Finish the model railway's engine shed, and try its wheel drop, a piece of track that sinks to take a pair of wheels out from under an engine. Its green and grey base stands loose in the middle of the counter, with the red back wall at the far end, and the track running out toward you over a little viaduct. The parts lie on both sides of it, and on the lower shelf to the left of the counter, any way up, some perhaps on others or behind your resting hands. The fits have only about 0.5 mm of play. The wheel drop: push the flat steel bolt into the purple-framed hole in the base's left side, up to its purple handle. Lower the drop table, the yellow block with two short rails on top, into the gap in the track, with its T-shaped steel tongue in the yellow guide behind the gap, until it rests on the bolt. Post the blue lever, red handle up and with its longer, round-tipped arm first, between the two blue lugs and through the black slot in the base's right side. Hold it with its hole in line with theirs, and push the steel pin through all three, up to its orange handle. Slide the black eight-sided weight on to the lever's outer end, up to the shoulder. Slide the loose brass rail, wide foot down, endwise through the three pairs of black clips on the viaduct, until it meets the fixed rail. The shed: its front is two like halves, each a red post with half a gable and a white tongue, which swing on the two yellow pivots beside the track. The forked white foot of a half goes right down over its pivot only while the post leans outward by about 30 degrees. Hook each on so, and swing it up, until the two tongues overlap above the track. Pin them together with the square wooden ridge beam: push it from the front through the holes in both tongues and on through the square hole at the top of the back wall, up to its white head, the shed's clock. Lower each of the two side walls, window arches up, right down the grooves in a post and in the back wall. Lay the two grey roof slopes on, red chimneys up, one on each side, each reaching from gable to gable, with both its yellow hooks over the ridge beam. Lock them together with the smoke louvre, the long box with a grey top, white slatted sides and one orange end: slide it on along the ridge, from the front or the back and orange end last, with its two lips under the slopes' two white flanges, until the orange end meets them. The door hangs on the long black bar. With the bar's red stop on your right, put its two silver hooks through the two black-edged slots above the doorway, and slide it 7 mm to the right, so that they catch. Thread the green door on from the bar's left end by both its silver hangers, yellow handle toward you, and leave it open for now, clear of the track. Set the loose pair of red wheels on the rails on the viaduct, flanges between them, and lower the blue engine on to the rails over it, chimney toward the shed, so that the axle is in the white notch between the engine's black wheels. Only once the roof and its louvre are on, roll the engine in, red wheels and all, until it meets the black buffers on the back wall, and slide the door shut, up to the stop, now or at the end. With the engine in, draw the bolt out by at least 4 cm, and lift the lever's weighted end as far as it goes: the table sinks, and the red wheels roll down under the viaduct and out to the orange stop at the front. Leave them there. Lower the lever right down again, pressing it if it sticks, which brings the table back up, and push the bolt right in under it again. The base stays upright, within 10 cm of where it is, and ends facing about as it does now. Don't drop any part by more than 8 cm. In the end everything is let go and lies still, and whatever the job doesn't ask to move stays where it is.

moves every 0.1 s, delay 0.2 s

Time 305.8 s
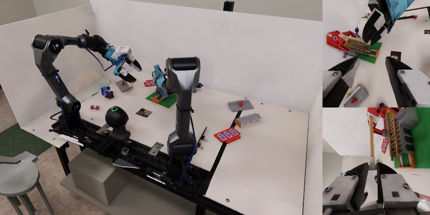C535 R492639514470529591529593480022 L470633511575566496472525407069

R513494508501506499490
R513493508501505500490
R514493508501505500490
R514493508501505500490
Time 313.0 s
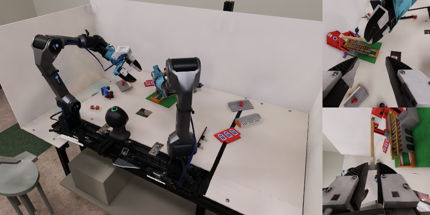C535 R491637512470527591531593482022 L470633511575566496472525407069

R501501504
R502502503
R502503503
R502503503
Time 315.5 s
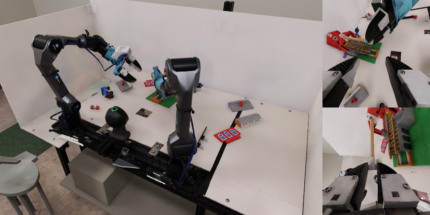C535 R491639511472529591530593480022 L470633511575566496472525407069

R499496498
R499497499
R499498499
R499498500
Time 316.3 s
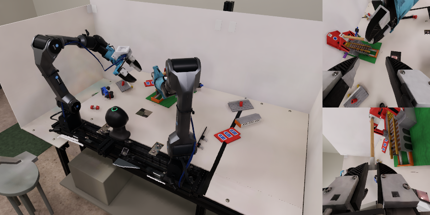C535 R491638511471528592530593481022 L470633511575566496472525407069

R500501500499500501490
R501503500
R501503501
R502502502
R502502503
R502502504
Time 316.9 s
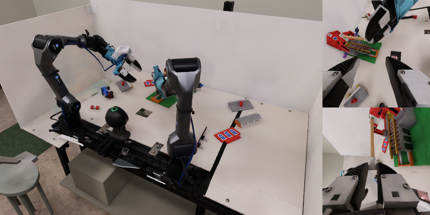C535 R492638511471528592530594481022 L470633511575566496472525407069

R501501504
R502501505
R502501506
R502502506
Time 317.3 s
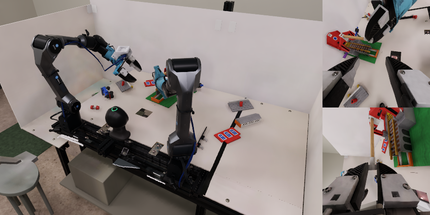C535 R492638511471528592529594481022 L470633511575566496472525407069

R501502505
R501501504
R501501503
R501501503
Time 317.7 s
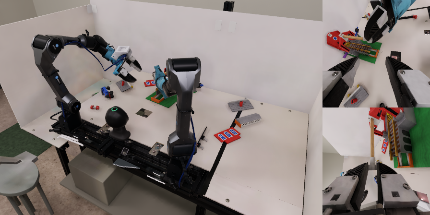C535 R493638512471528592529594481022 L470633511575566496472525407069

R500501503
R500501503
hold
hold
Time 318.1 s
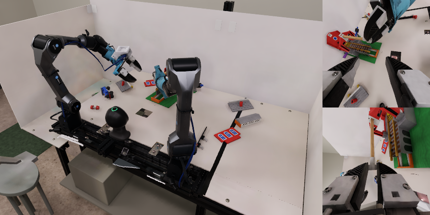C535 R493638512471528592529594481022 L470633511575566496472525407069

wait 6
R499500500
R497499500499499499490
R497499500
R497499501
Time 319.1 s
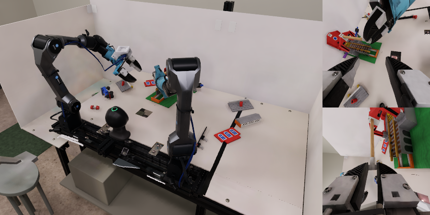C535 R493638513471528592530594481022 L470633511575566496472525407069

R497498501
R497498501
R497498501
R497497501
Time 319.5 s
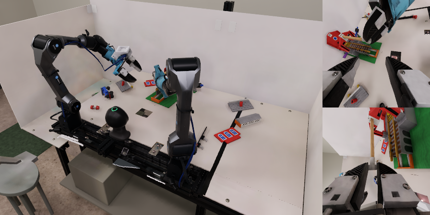C535 R493638513471529591531593480022 L470633511575566496472525407069

R497498501
R498498501
R498498500
hold
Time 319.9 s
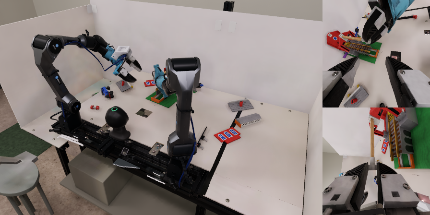C535 R492638513471529591531593480022 L470633511575566496472525407069

hold
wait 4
R502499501
R504499502
R504499503
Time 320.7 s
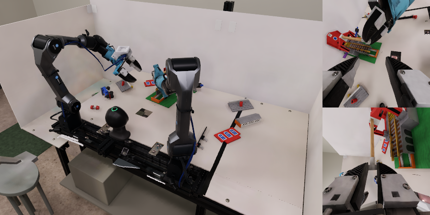C535 R492638514471529591531593480022 L470633511575566496472525407069

R504500503
R505501504
R505502504
R505502505
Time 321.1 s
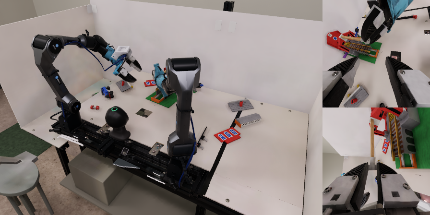C535 R492637514471529591529594480022 L470633511575566496472525407069

R505502505
R504502504
R503502502
R502502501
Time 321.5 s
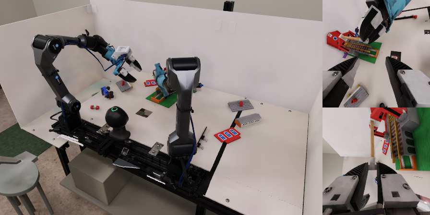C535 R493637515471529591529594480022 L470633511575566496472525407069

R502502501
R502501501
hold
hold
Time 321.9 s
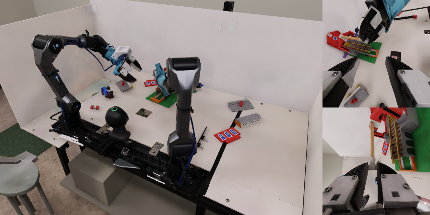C535 R494637516471529591530593480022 L470633511575566496472525407069

hold
hold
R505500507
R511500515
R515499520
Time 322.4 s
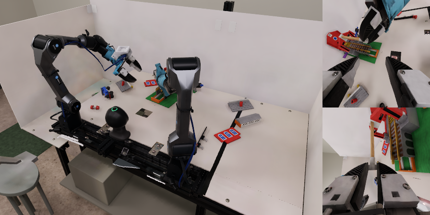C535 R494637516471529591530593480022 L470633511575566496472525407069

R516499521
R516499521
R516499521
R515499520
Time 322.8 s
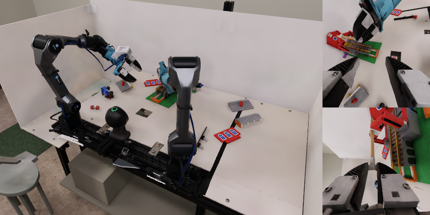C535 R499637523471529591530593480022 L470633511575566496472525407069

R512499517
R510499514
R506500508
R505500507
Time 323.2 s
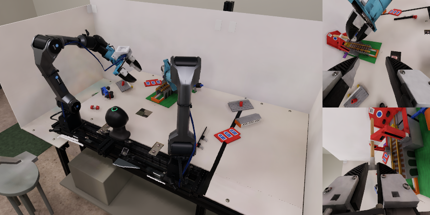C535 R504637530471529591530593480022 L470633511575566496472525407069

R505500506
R505499507
R505500507
R505500507
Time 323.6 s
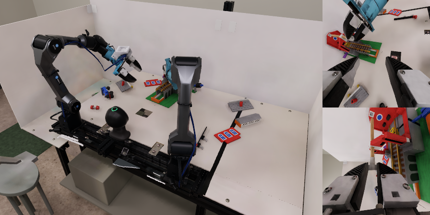C535 R506637532471529591530593480022 L470633511575566496472525407069

R505500507
R504499504
R502499502
hold
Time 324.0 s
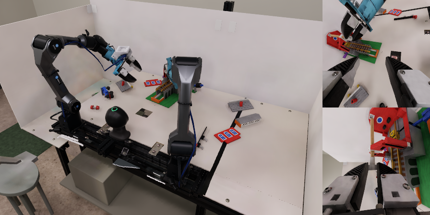C535 R507637534470529591530593480022 L470633511575566496472525407069

hold
hold
R502500502
R503500504500501500490
R503500504
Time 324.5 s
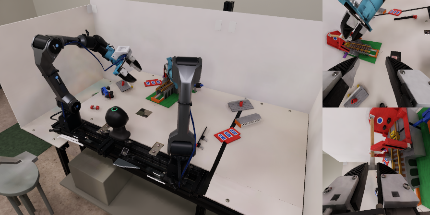C535 R508637535470529591530593480022 L470633511575566496472525407069

R504500504
R504500504
R504500504
R503500503
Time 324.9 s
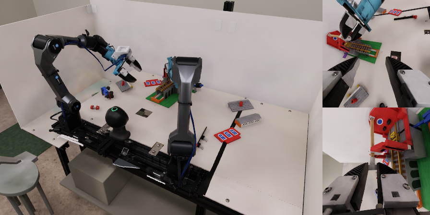C535 R509637536471528591529594481022 L470633511575566496472525407069

R502500502
hold
hold
hold
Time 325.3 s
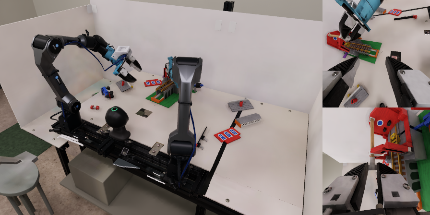C535 R509637537470528591530593481022 L470633511575566496472525407069

R503500503
R504500505
R504499505
R503500502
hold
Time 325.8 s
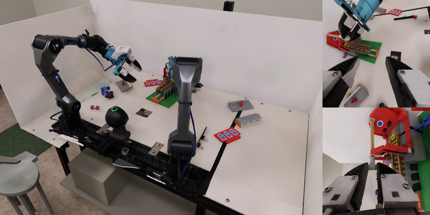C535 R510637538471528591530593481022 L470633511575566496472525407069

hold
hold
R501500500500500500514 L504497505497493502511
R501500500500500500514 L509494509494485504511
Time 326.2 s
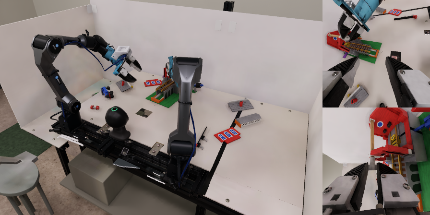C535 R510637538471529591530593480022 L470633511575566496472525407069

R504497489500500500511 L513492512492479505506
R506494478 L513492515491476505500
R512490468500501498536 L513493515492476505500
R517486465501502496536 L514494515492476505500
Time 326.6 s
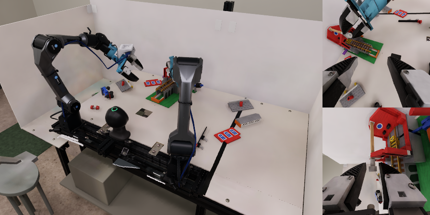C535 R512637537472529591529593480034 L473632512572569501485517403079

R512488475502501496522 L510498512495483503500
R518487486503504492500 L511501511496483503500
R526485492503506488500 L513503511496483503500
R526487494502507488500 L513502510496484502500
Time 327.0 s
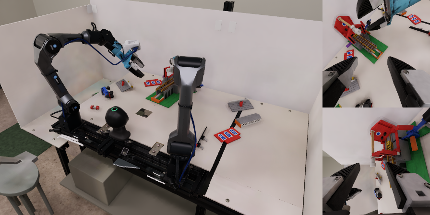C535 R517633529475529592531593479069 L476629515568573510506509401079

R532486493501509488500 L514504512497483501500
R535485492501510487500 L516506512497482501500
R530487493501509488500 L516506510497484501500
R532485491500510487500 L518509510498483501500
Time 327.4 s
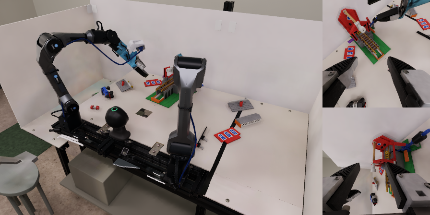C535 R527628527486529595542588479070 L480630517562576519524505403079

R534484488500511486500 L520512510498482501500
R531485488500509488500 L519511509499484500500
R532484486499509488500 L520514508499483500500
R533485483497510487500 L522518507499483500500
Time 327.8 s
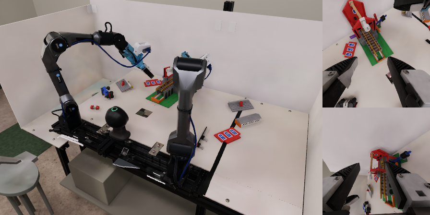C535 R538624524501530595552581474070 L485634518555579527542502409079

R530486484497509488500 L521517507499484500500
R530485481496509488500 L521521507499484500500
R531485477496510487500 L522525505499483499500
R529486478496509488500 L521525504499484499500
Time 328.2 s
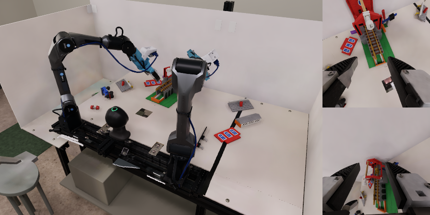C535 R548620519515532594559573466070 L490641520547581535558501419079

R528486475494509487500 L520529503500484499500
R526488473493509489500 L519529503500485499500
R525489472493508490500 L518529502500485499500
R517492481495505493500 L513519502500491499500
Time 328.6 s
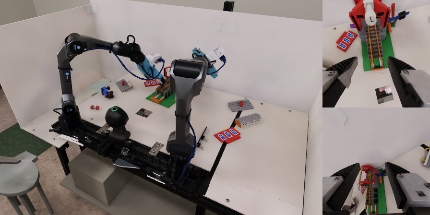C535 R557616513527534590563565457070 L495649520540582541571500430079

R512494483495503494500 L507509501501496499500
R509495483495503495500 L503503502
R509494483495503495500 L503501501
R508495485496502496500 L503501500
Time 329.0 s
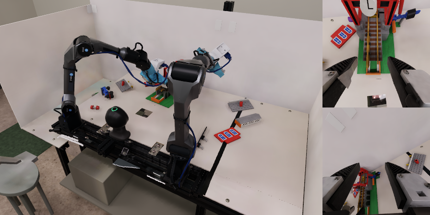C535 R565613505538537585565555448070 L499656521535582545580499440079

R506496488496501496500 L503501500
R504496490497501497500 L503501500
R503496491498501497500 L502501500
R504495491498501497500
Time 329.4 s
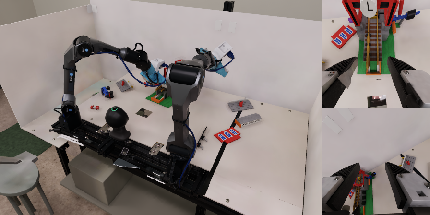C535 R567612500541539582566550443070 L499656521535582546580500440079

R504496491498501497500 L502499500
R503497492498501497500
R501497495
R500498497
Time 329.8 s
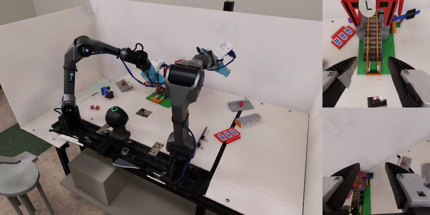C535 R569611498544540581566547441070 L499656521535582546580500440079

R499498498
R499498498
R499498498
R499498499
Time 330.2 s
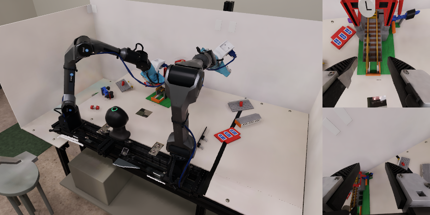C535 R569611497544540580566546440070 L499656521535582546580500440079

hold
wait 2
L502507504
L504512508500499500500
L505515510
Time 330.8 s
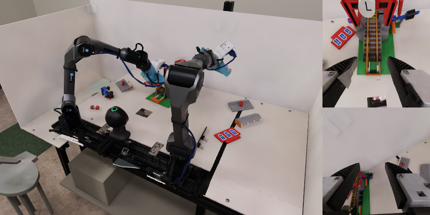C535 R569610497545540580566546441070 L499656521535582546580500440079

L503513511
L502510510
L502507510
L502506509
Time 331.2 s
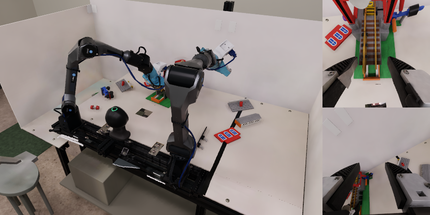C535 R569610497545540580566546441070 L502661522535582546579500439079

L501506508
L501506508
L500506508
L500504507
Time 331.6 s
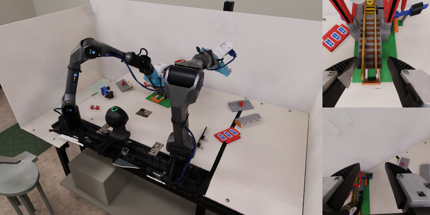C535 R569610497545540580566546441070 L503663524535582546579500439079

L499502505
L498500504
L498499504
L498499504
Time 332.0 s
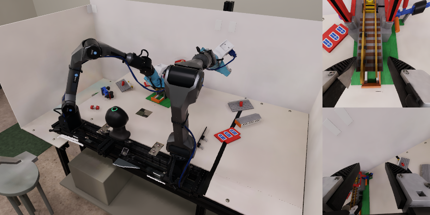C535 R569610497545540580566546441070 L503665525535582546579500439079

L498499504
L498500503
L499500502
hold
hold
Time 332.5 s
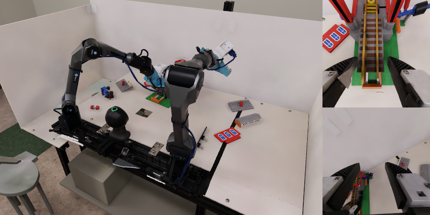C535 R569610497545540580566546441070 L503665525535582546580500440079

hold
L499500500499499500460
L499500500499499500460
L499500500500500500460
L501500499499500500460
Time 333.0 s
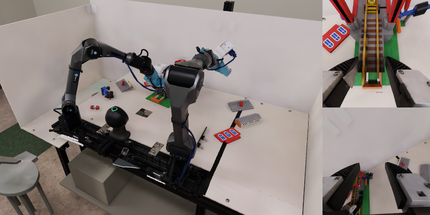C535 R569610497545540580566546441070 L503665526534582546580500440063

L501500499499500500460
L501500499500500500460
hold
hold
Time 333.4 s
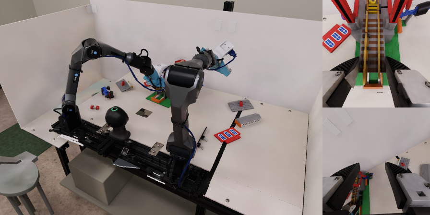C535 R569610497545540580566546441070 L502665526534582546580500440061

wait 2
L497500494
L494500487500499500490
L490501482499498500490
L487501478499497500490
L484502473499497501490
L483502470498497501490
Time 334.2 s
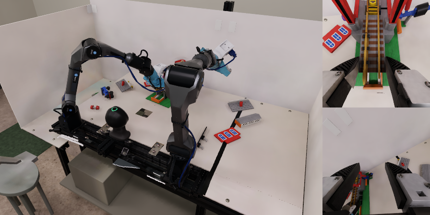C535 R569610497545540580566546441070 L502665526535581548580500441061

L483502469498497502490
L483502468497497502490
L483501468497496501490
L482502469498497501490
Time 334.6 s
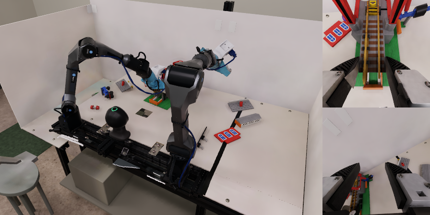C535 R569610497545540580566546441070 L499665521535580549582500442061

L482502469498497501490
L482502470498497502490
L483502471498497502490
L484501473498497502490
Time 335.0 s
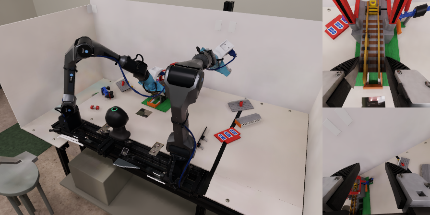C535 R569610497545540580566546441070 L497665516534580549583499444061

L485502476498497501490
L487502480
L487501482
L487501481
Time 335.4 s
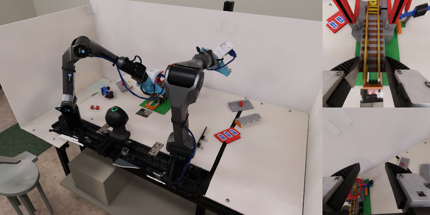C535 R569610497545540580566546441070 L494665510532581549584499446061

L486502480498498502490
L486502480498498501490
L487501481
L489501484
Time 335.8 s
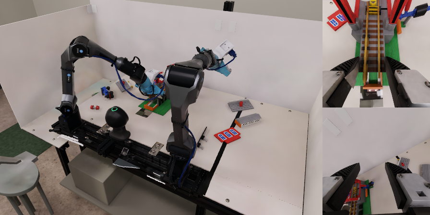C535 R569610497545540580566546441070 L493665508532581549584499446061

L490501486
L491501488
L491501488
L491501488
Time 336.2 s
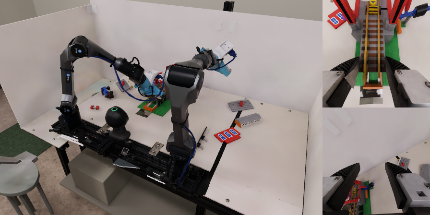C535 R569610497545540580566546441070 L492665507532581550585499447061

L491501488
L491501488
L491501488
L491501488
L491501488
L491501488
L491501488
L491501488
L493501491
L495501493
L496501494
L497500496499500500490
L498500498
L499500499
L498500500
L498500500
L498500499
L497500499
L497500499
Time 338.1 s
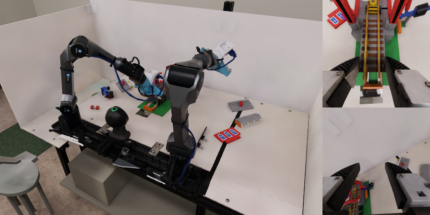C535 R569610497545540580566546441070 L492665507532581549585499447061

L498500499
L498500500
L498500500
L498500500
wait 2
R509511493498505505524 L499500500501500500520
R519521486496510510524 L499500500501500500520
R518520487496510510513 L499500500500500500516
R520525484495512513500 L495490493
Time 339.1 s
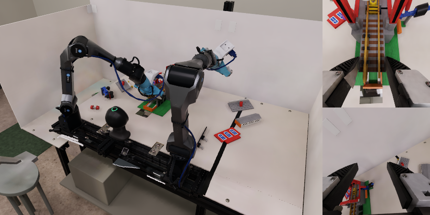C535 R570611496546541579565546439086 L492665506532581549585499447070

R522528482495514514500 L492481487
R518521486497511511500 L493483489
R517521485497512511500 L491478489
R518522484497512511500 L489471489
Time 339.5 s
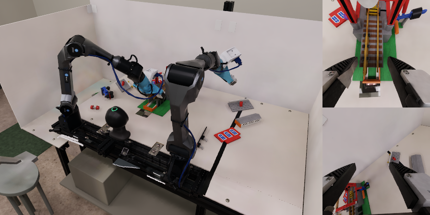C535 R576618491549550571552549430093 L491662504533581548585496448079

R516520485497511510500 L491471490
R516524481496513512500 L496480495
R517526478496515514500 L499490499
R518529474496518516500 L500496501
